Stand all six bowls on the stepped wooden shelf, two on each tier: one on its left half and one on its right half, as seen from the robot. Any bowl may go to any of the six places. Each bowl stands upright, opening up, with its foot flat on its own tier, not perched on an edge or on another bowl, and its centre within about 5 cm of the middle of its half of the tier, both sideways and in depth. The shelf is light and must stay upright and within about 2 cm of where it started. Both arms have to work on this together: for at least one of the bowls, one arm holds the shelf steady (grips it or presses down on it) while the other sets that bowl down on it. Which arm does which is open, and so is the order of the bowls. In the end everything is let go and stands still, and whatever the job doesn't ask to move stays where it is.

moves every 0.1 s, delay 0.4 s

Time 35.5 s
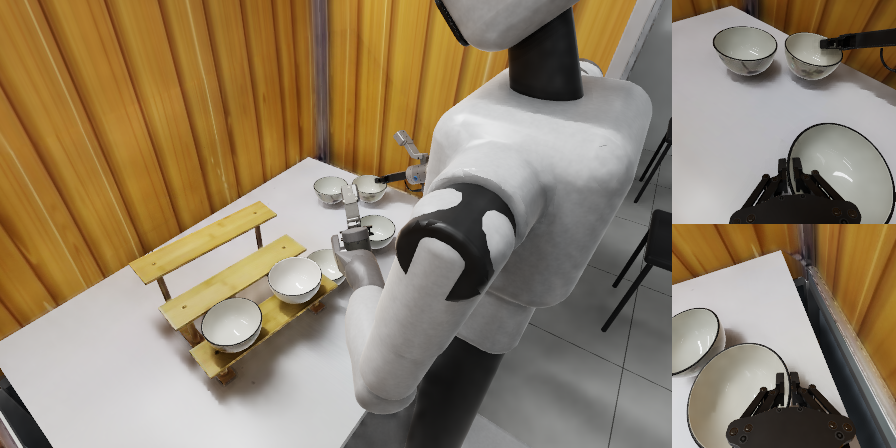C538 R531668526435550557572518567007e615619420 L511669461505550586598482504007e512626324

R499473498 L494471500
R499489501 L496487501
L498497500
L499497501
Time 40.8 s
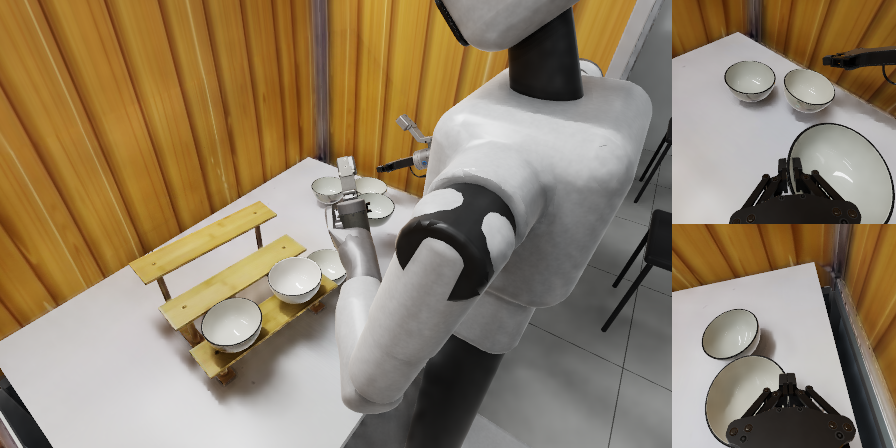C538 R530652519425549545559518578000e624614422 L508650460505549587598482504007e509626323

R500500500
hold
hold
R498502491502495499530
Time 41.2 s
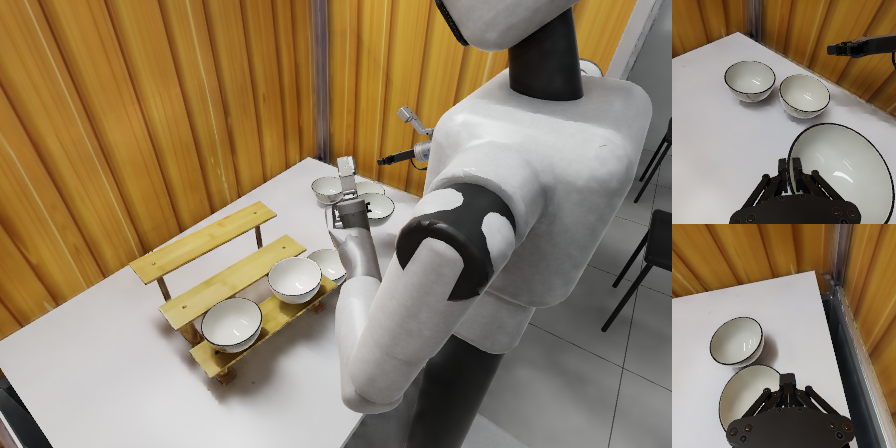C538 R530649519426549545560518578000e625614422 L508650460505549587598482504007e509626323

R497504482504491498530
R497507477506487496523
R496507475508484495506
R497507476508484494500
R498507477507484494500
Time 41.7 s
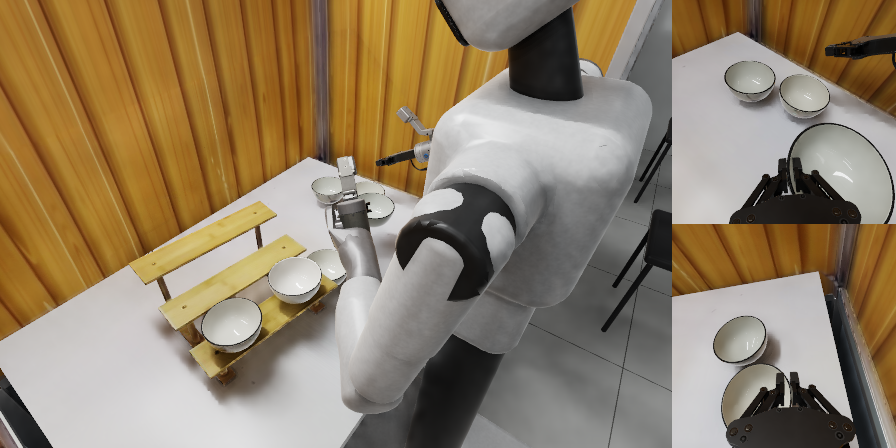C538 R529649516423548542555515582024e627612423 L508650460505549587598482504007e509626323

R497506478508483495500
R498506479508484495500
R498508479507484494500
R497507478507484495500
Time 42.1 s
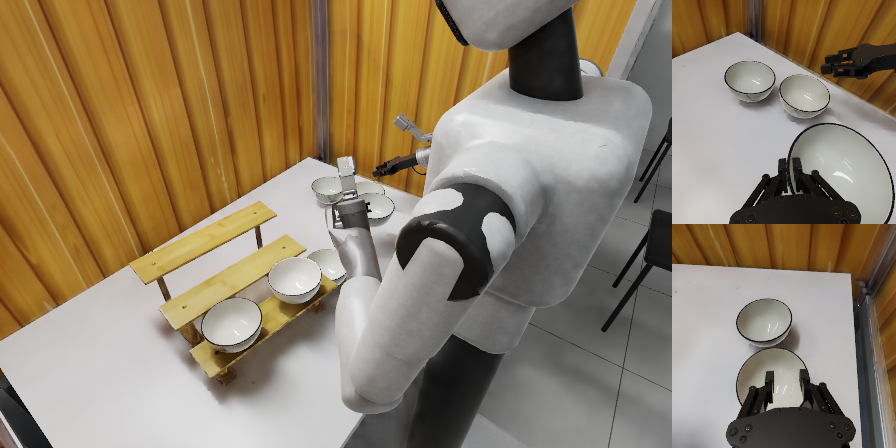C538 R527651506418550529535502594030e632608425 L508650460505549587598482504007e509626323

R497508479507486496500
R498509482505489496500
R498508485504491497500
R498505489503493498500
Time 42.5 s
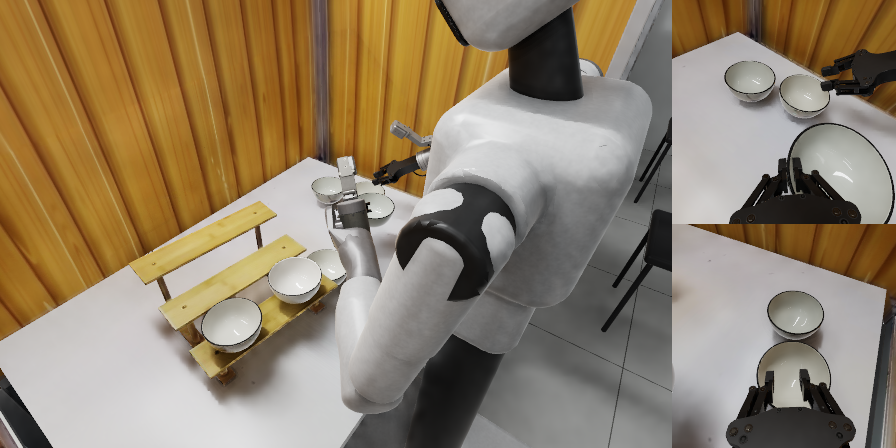C538 R526652498416552517515491599030e635604429 L508650460505549587598482504007e509626323

R498506494502496498500
R498507498
R498507499
R498506499
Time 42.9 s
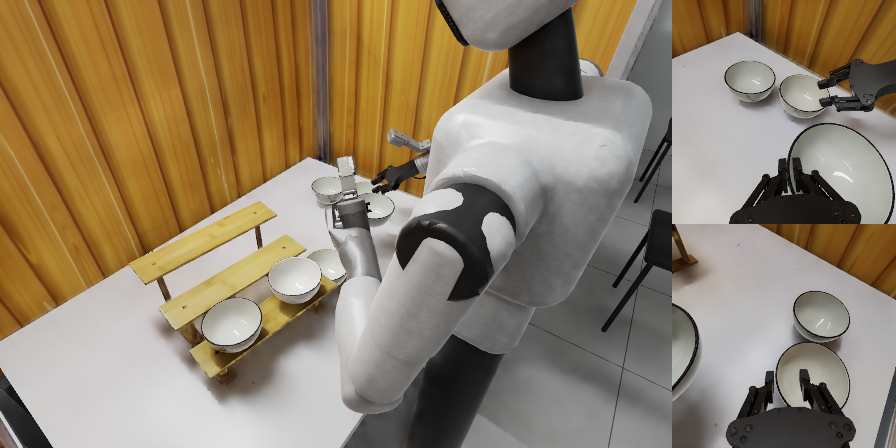C538 R525655492417555509499483599030e636601432 L508650460505549587598482504007e509626323

R497506499
R497506499
R498505499
R499503500
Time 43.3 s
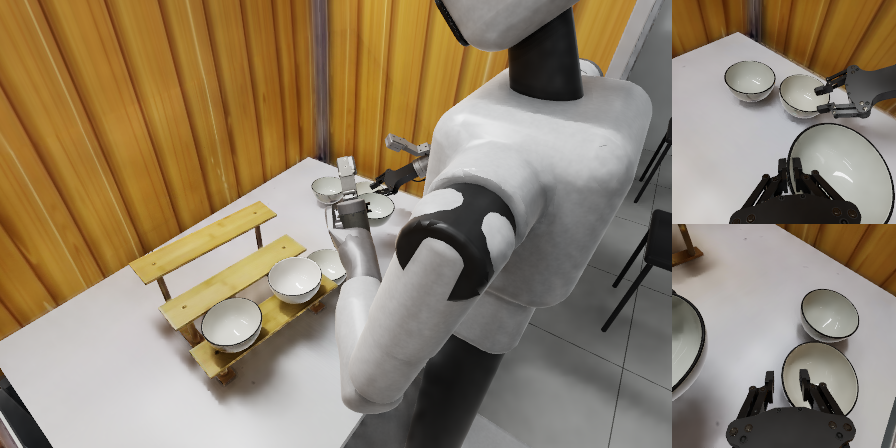C538 R524658490417556507496482598030e636601433 L508650460505549587598482504007e509626323

hold
hold
hold
R498508501
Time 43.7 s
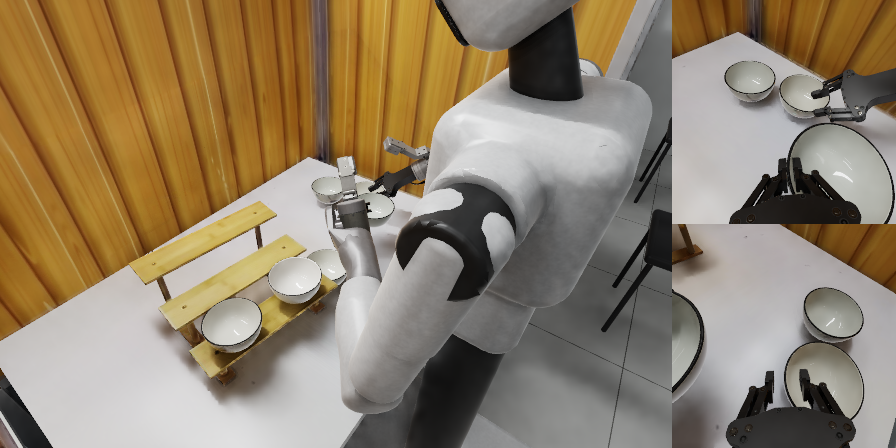C538 R523660490417556507496482598030e635602433 L509650460505549587598482504007e509626323

R496515502500499500500
R495519502
R494517503
R494514502
R495511502
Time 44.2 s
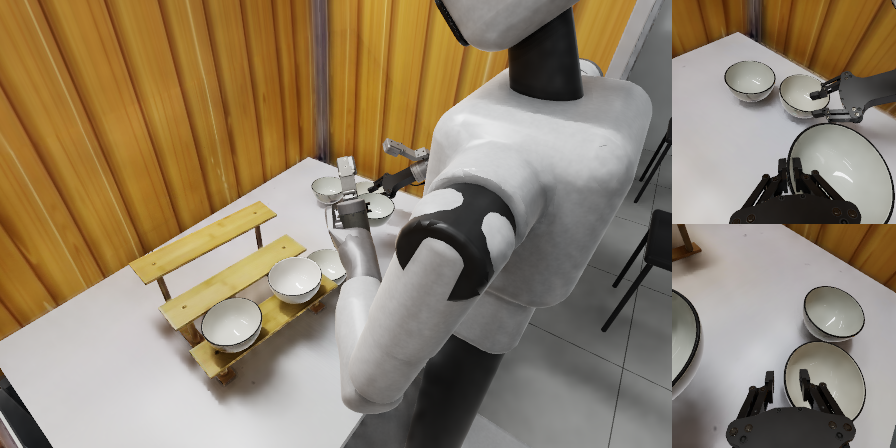C538 R522663490417556507496482598030e633603433 L509650460505549587598482504007e509626323

R496509502
R497507501
R499504501500500500470
R500501500500500500470
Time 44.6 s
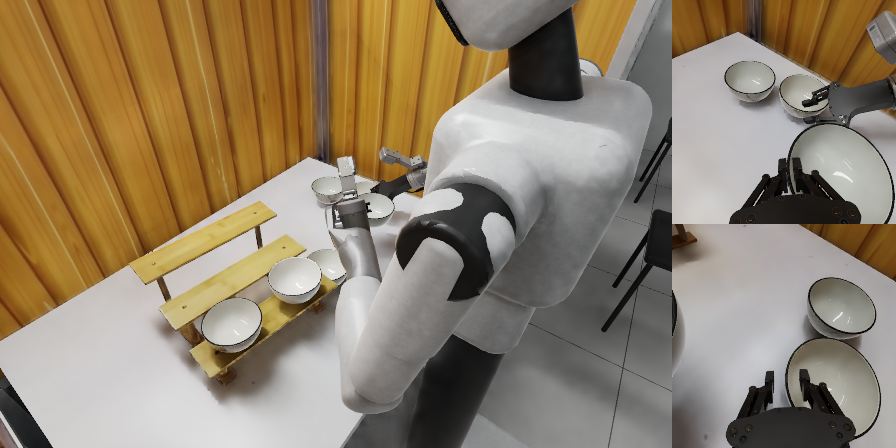C538 R520668491417556506495482598030e630605434 L509650460505549587598482504007e509626323

R500500500500500500482
R500500500500500500494
R500500500500500500494
R500500500500500500494
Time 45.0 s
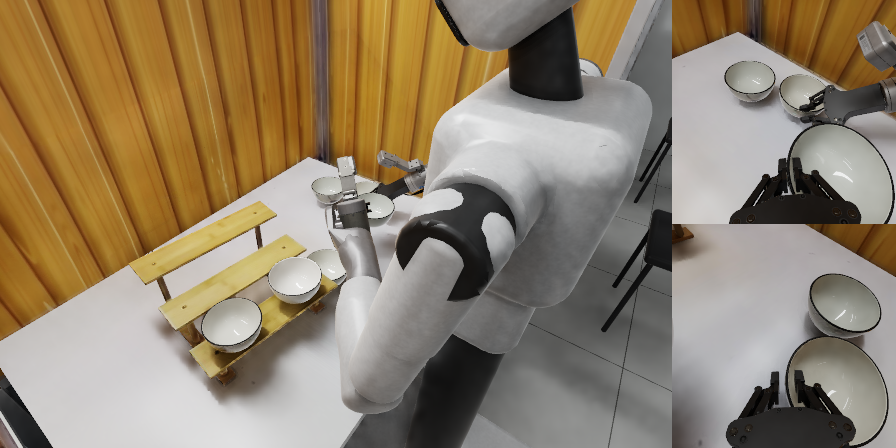C538 R519671491417556507496482598007e628607434 L509650460505549587598482504007e509626323

R500498500
R500496500
R500493500
R500490502
R500492502
R500496501
hold
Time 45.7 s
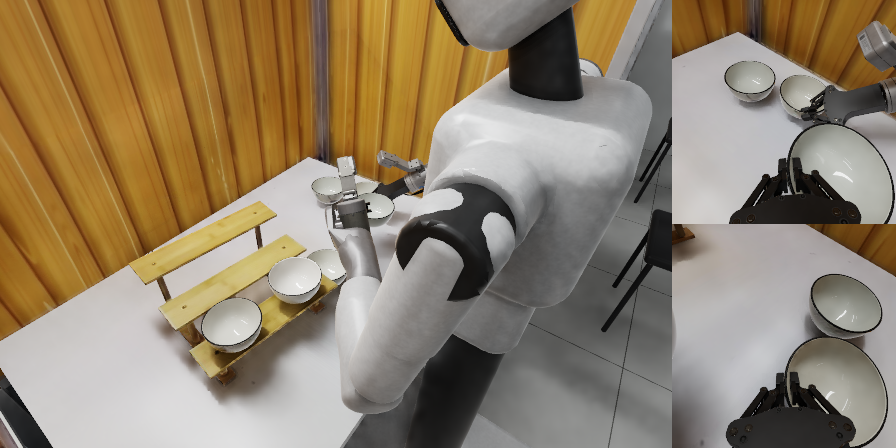C538 R519670491418556506495482598007e629606434 L509650460505549587598482504007e509626323

R500498501
R500498502
R500498502
hold
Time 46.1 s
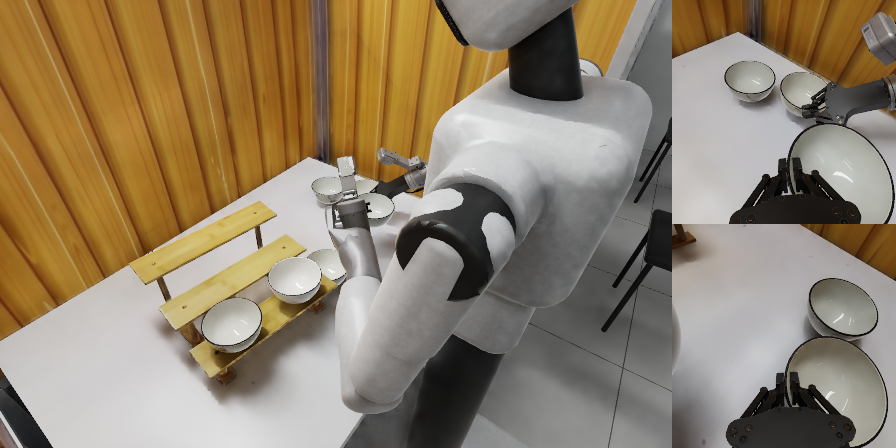C538 R519668491417556506495482598007e629606434 L509650460505549587598482504007e509625323

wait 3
R496497493 L493494494
R491494485500499500494 L486488489499499500494
R487491477500497500494 L479482485
R486490473500496500494 L477480482501498500494
R485490471500496500494 L474482480501497500494
R485490470500496500494 L474484479
R486489470500496500494 L474485479500497500494e487497482
R486489470500496500494 L472486478500496501494
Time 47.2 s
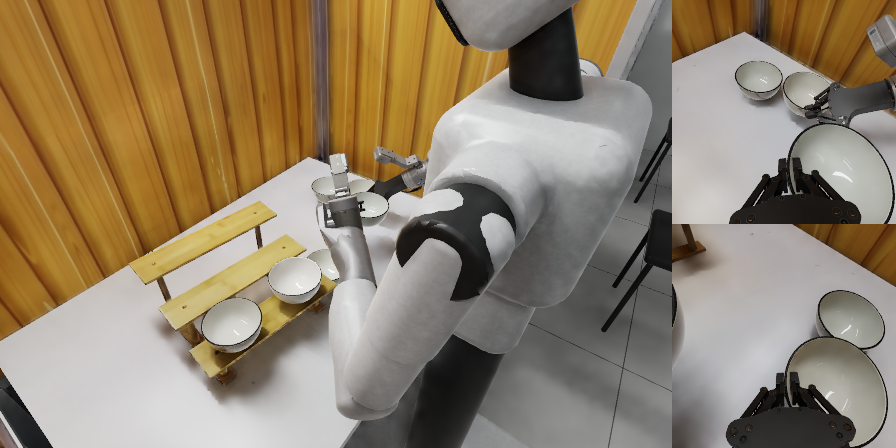C538 R515664484417556504493482598007e630606433 L501644454504550587598482506007e506625319

R486489470500496500494 L472486478501497501494
R486489470500495500494 L473487478501497500494
R486489470500495500494 L473490477
R486488471500495500494 L473490478500497501494
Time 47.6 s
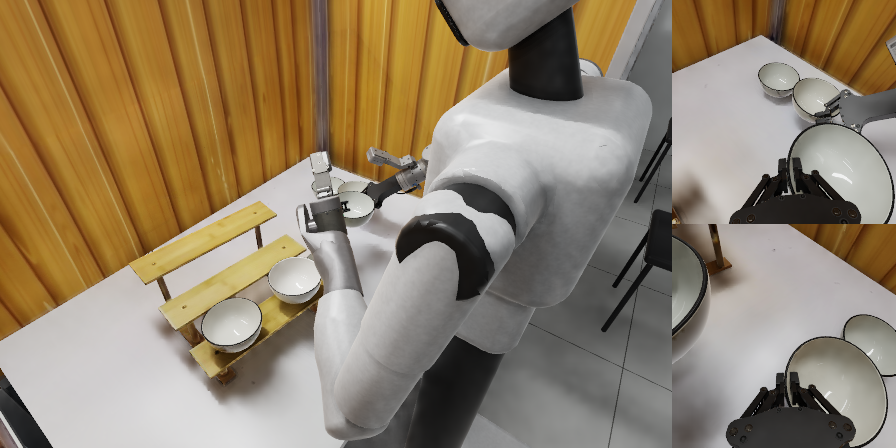C538 R509659473417556500488482598007e631606432 L491639445501550587598482510007e502624312

R486487471500495501494 L471491477500496501494
R486487471500495501494e495506496 L473491477500497500494
R486487470500495500494e494506496 L471493476500497500494
R485486470500495501494 L471493477500496500494
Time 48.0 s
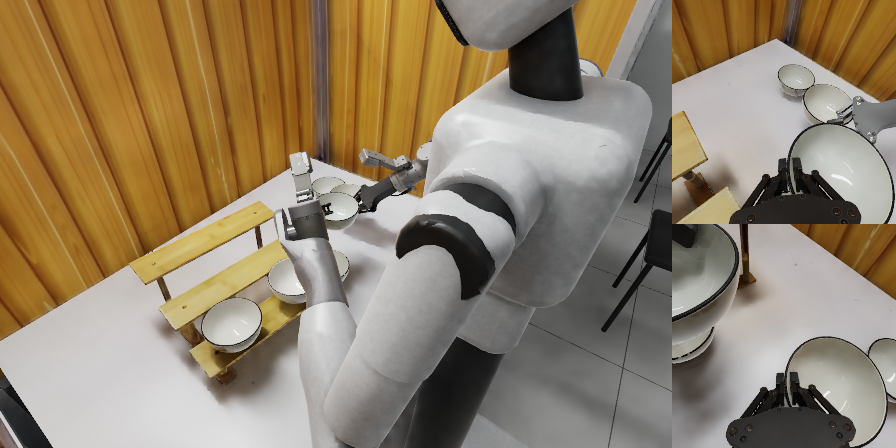C538 R504655462418557495482482597007e630607431 L480635436497550587597482513007e499622304

R486486470500495501494 L471494477500496501494
R486487470500495500494 L473494477500497501494e491490479
R486486471500494501494 L472495476500497500494
R486486471500494501494 L471495476500496500494
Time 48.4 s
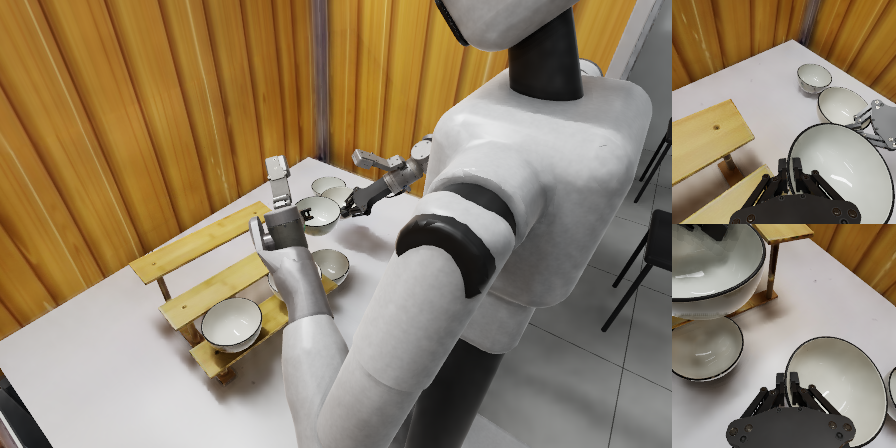C538 R499650451418556490475482595007e628608431 L469632427493550586597482518007e496620297

R486487471500495500494 L471495476500496501494
R486486470500495501494 L472495477500497501494
R485486470500495501494 L472496477500497500494
R485487470500495500494 L470497476500496500494
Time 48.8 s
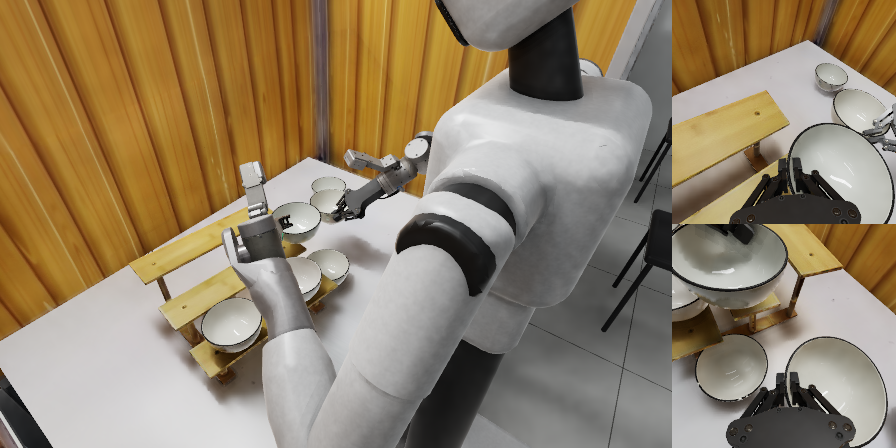C538 R494645440419557484469482593007e625610431 L458631417490550586596481522007e493616289

R485486471500494501494 L470497476500496500494
R484486471500494501494 L471497476500496500494
R484487472500495501494 L471497476500496501494
R483486471500495501494 L471498476500497500494
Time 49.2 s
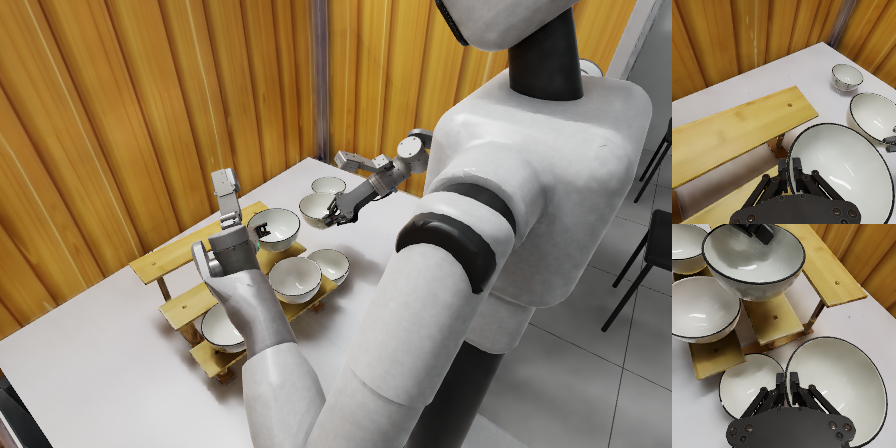C538 R488640428421557479463482591007e620612432 L447629408486550586595482526007e492612283

R482487472500496500494 L471498476499497500494
R481487472501496501494 L470498475499496500494
R479487473501495501494 L471498476500497500494
R478489474500495501494 L471499476500497500494
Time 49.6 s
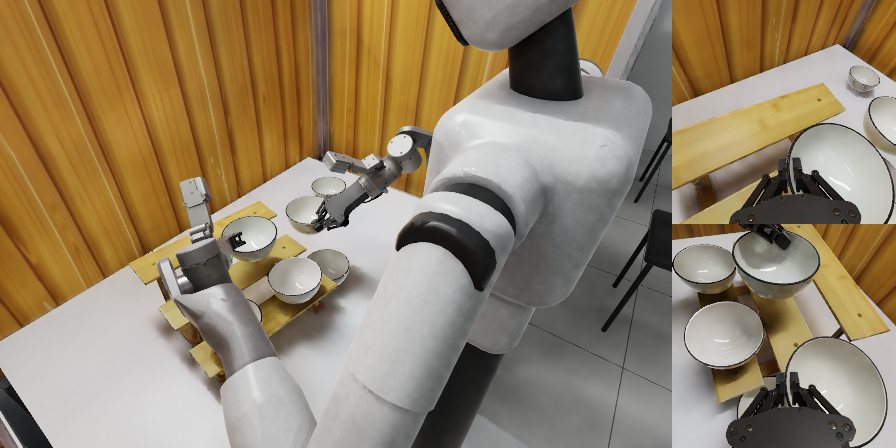C538 R482635417422557473456482588007e612615434 L436628399482549585594482530007e490608277

R474493479500496501494 L471501475500497500494
R474498482500497500494 L472503477
R483500489 L482504485500498500494
R488506492500498500494 L487508490
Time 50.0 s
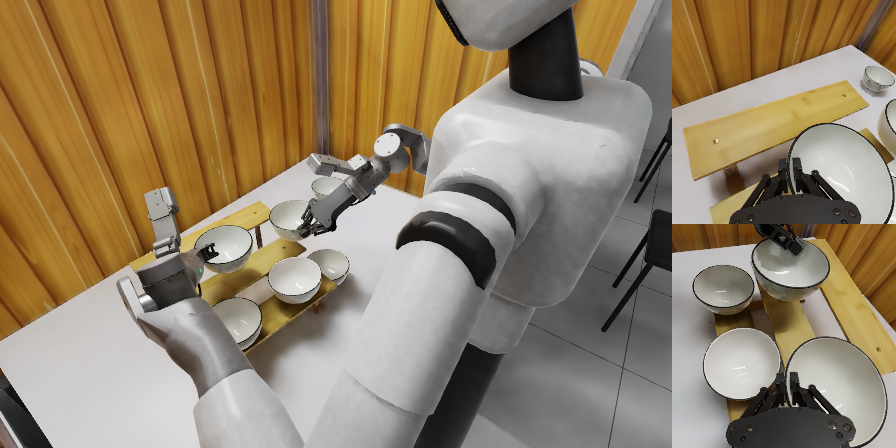C538 R474631407424556469452482586007e601617434 L424627389479550584592482534007e489604273

R489512494 L489512491500499500494
R489512493500498500494 L489515490
R491509494 L492511493499499500494
R495509496 L496510496
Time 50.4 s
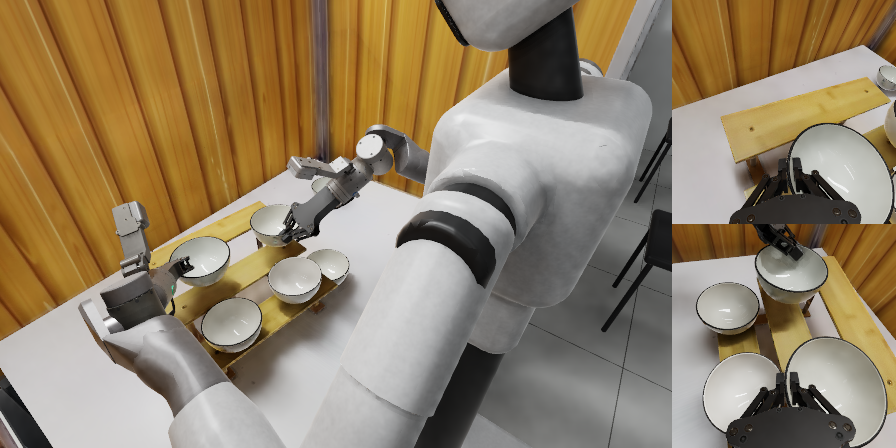C538 R467631403425557466449482584007e593618434 L417629383477549584592482535007e488602271

R497508497 L498509498
R499508498 L499508499
R499506498 L499507499
R499506498 L499506500
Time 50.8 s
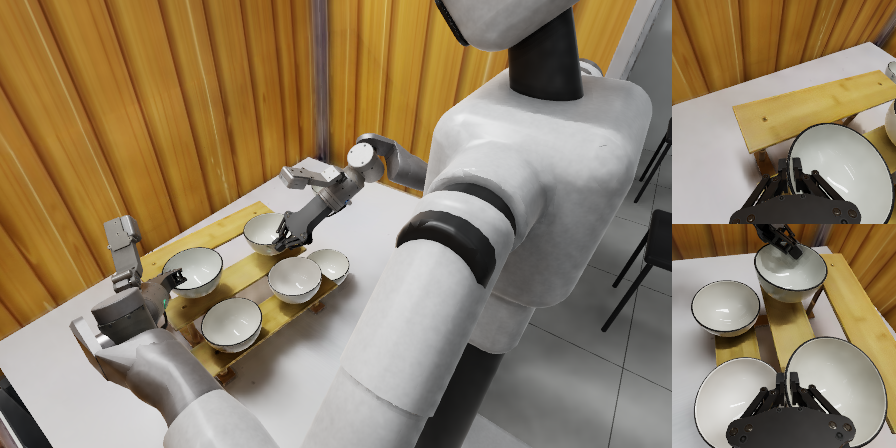C538 R464635401425556465448482583007e590619433 L413634380476550583591482537007e488601271

R499506497 L500506500
R500507497 L500506500
R500505497 L499504500
R500502498 L500502500
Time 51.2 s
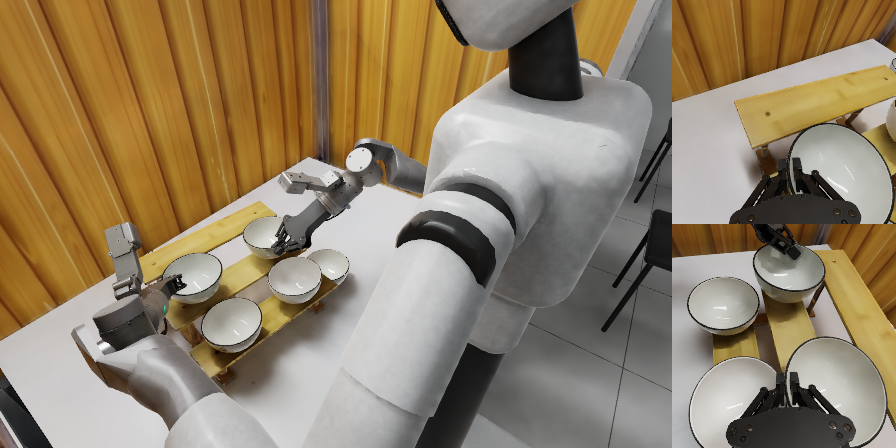C538 R463638401425557465448482583007e590619432 L413637380476550583591482537007e488602271

R500502498
R500502498
R500502498
R500502498
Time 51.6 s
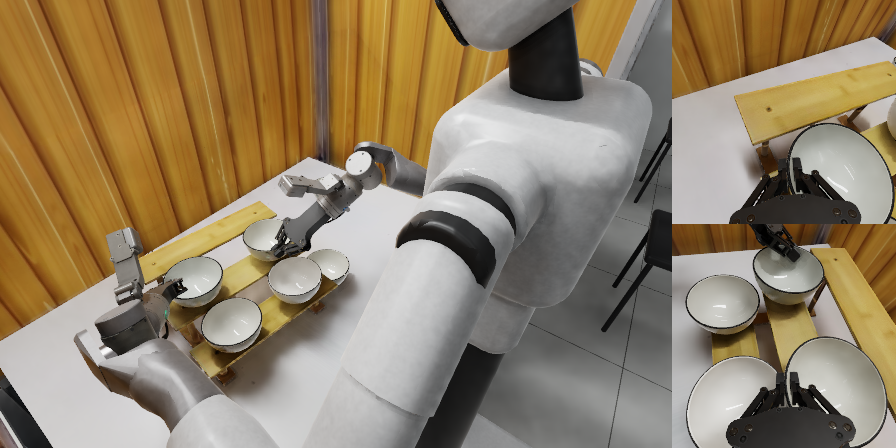C538 R463639401425556465448482583007e591619432 L413639380476550583591482537007e488602271

R500502498
R500502498
R501502499
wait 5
R501501500500499500524 L500500500500499500524
R501501500500499500524 L500500500500499500524
R499499501500500501519 L501502499500500500519
R498496500500500501505 L501503499
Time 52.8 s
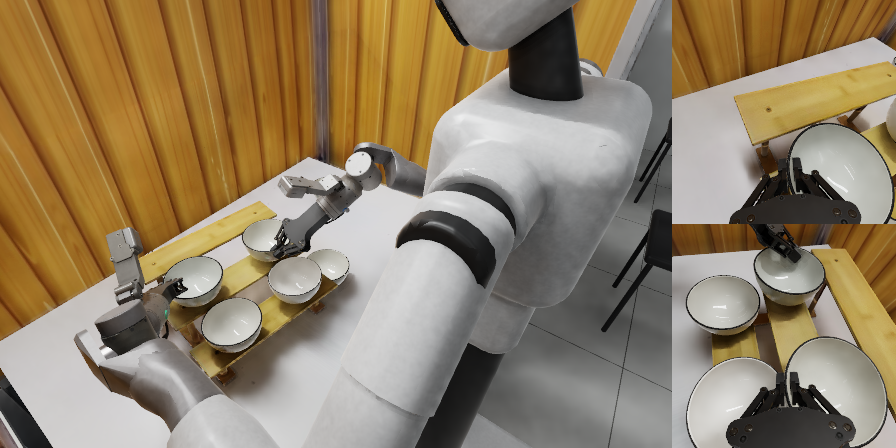C538 R463639400425556465448482583007e591619431 L413639380476550583591482537007e488602271

R498497501 L500503498
R498497501 L500502499
R499498500
R503490502 L500491496
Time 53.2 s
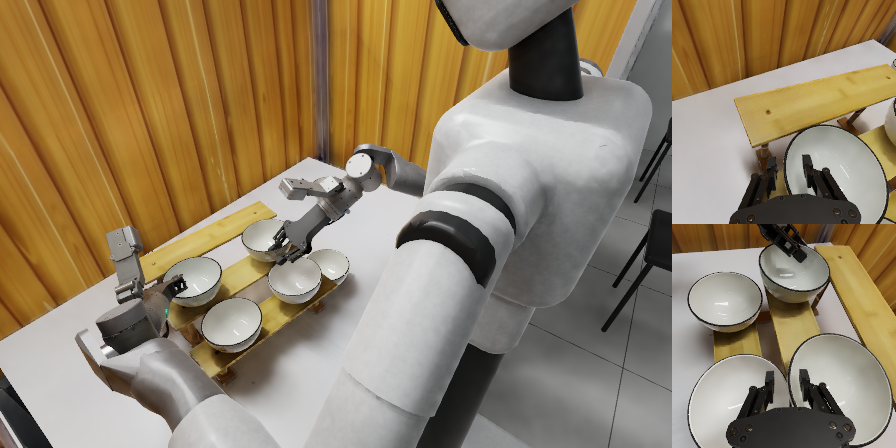C538 R464640400426557465447482583030e591619432 L413638380476549583591482537030e488602271

R506482503 L501481493
R511473511 L509466493500502501500
R515467516501502500500 L518457495499503502500
R514474525501503501500 L525466503498504504500
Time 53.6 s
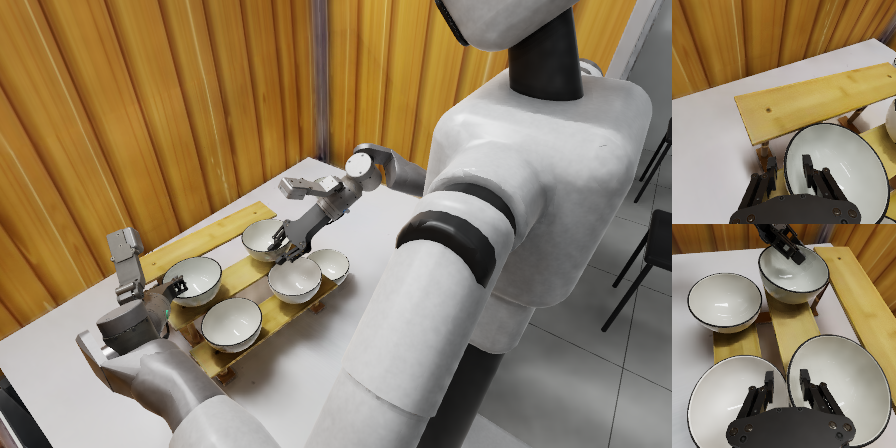C538 R464638400426556464447482583030e591619433 L413638379476550583591482538030e489601270

R512484527500503501500 L529479510498506505500
R510498532501504500500 L533491514497507504500
R509504532501504500500 L532495514497507505500
R509508533500505499500 L535499516497508505500
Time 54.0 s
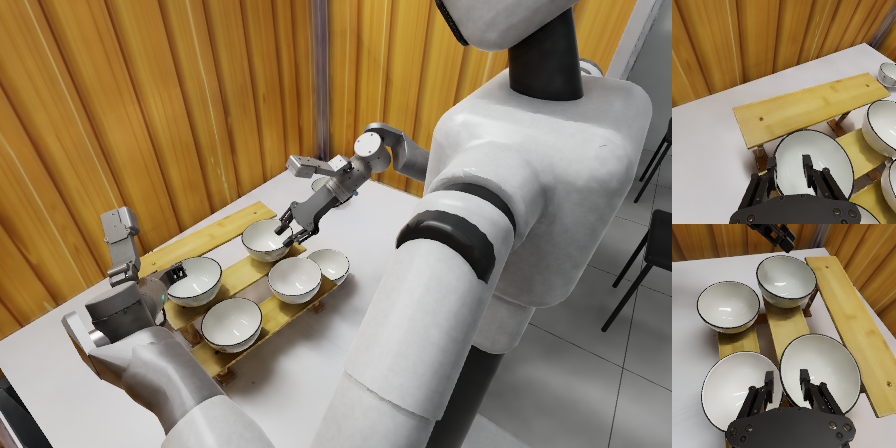C538 R469627405425556465448482584030e594617436 L419624378477550583592485535030e489598266

R509510533500505499500 L535501516497508505500
R509511532500505500500 L534502515497508505500
R509512532500505499500 L534503515496509505500
R509513532500506499500 L535504515496509505500
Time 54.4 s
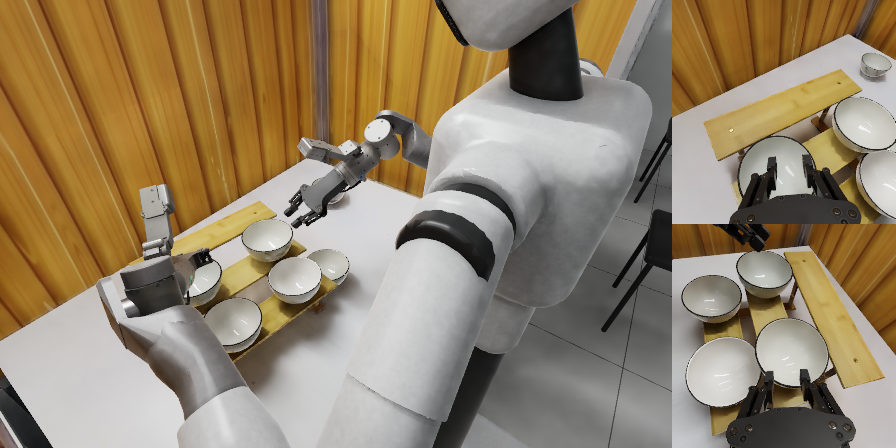C538 R473627418423556470453481586030e600615439 L431621383481552583596492526030e490597265

R509512532500506499500 L534502516497509505500e497503505
R510513532500506499500 L534503516497508505500
R509513532500506500500 L534503517498508505500
R509514532500506500500 L535503517497509505500
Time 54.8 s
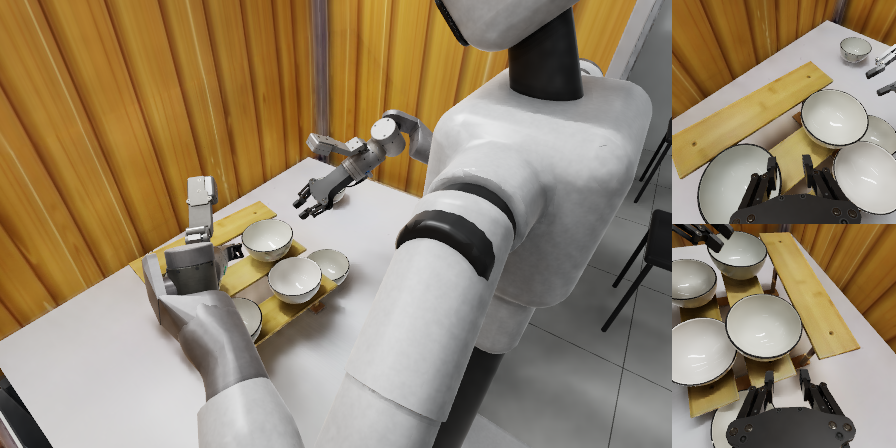C538 R476630431421556475459481589030e605614439 L445623389487556582599501515030e489597265

R509514532500506499500 L534504517497509505500
R509514532500506499500 L533503517498508505500
R509514531500506499500 L534505516498507504500
R510514531500506499500 L534506516498507503500
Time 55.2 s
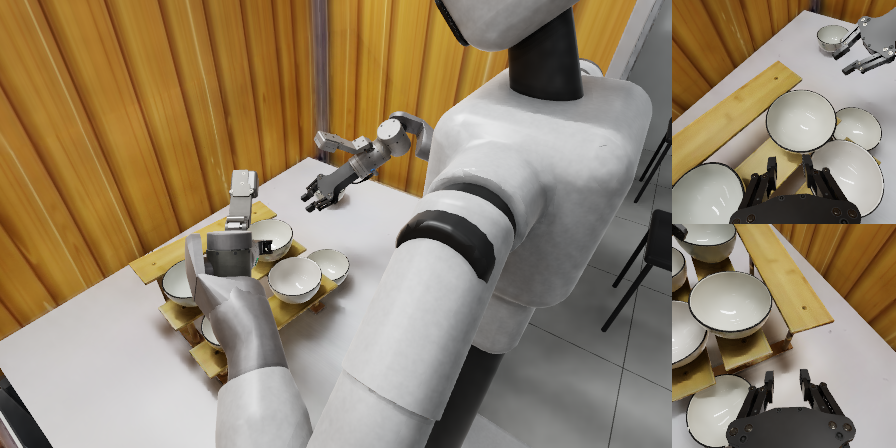C538 R479635443419555482466481592030e610613438 L458625395492559580600509504030e488598267

R509513531500506500500e503502495 L534506516498507503500
R509514532500506500500e502502496 L533507516498506503500
R509514531500506499500 L534508516499505503500
R509513531500506499500 L533511516500503501500
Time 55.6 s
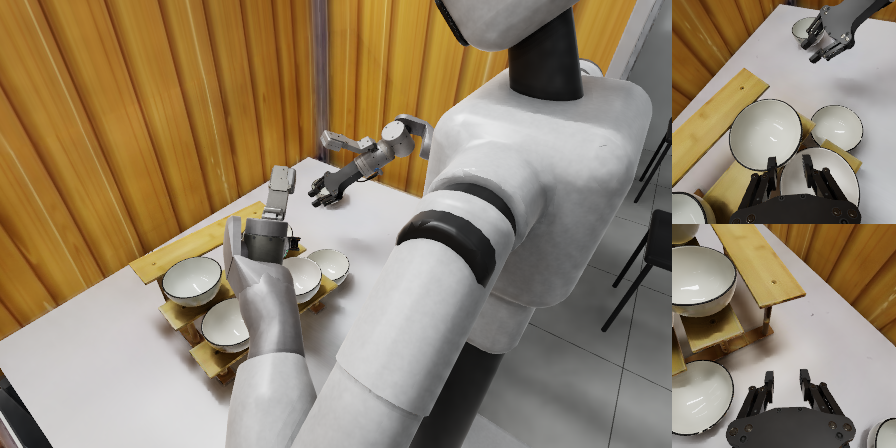C538 R482640455418556488474482595030e612613438 L470628401496562578599515494030e486601272

R509512531500505500500 L533513515
R509513532500505500500 L531515514e507513513
R510513532500505499500 L530519513e507512512
R509511532500505499500 L527523511
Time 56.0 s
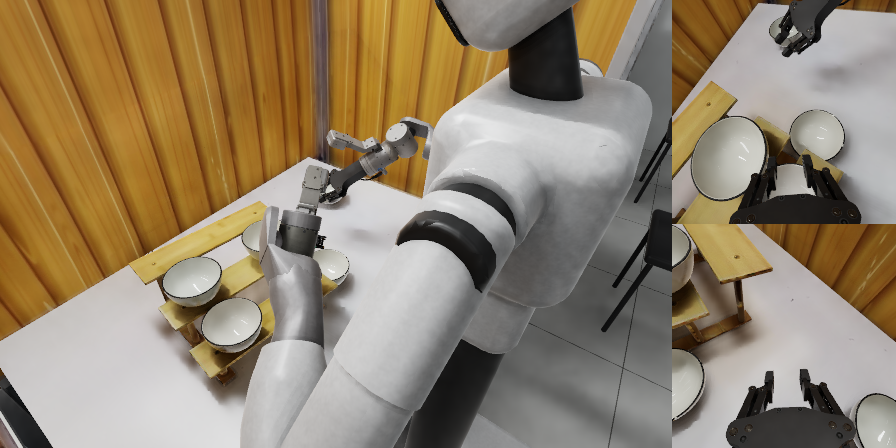C538 R485645467417556495481481596030e613613437 L483632407497563577597519488030e486606279

R508510532500505500500 L526525511
R508510532500505500500 L524528509
R508510531500504500500 L521528508
R505506520 L513519504
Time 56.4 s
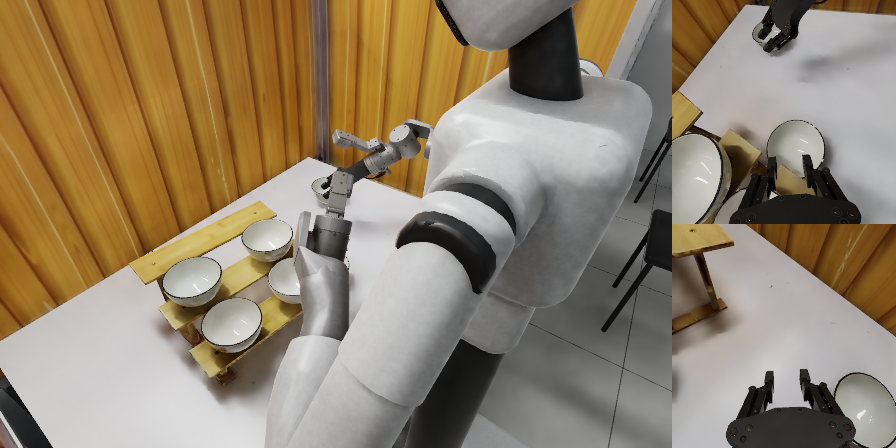C538 R489650480417556500488482598030e613612438 L494639412497563578597519488030e489612284

R504507517500502499500 L511516504
R503508516500502500500 L509516506
R503508516 L510517505
R503507513500502500500 L508514503
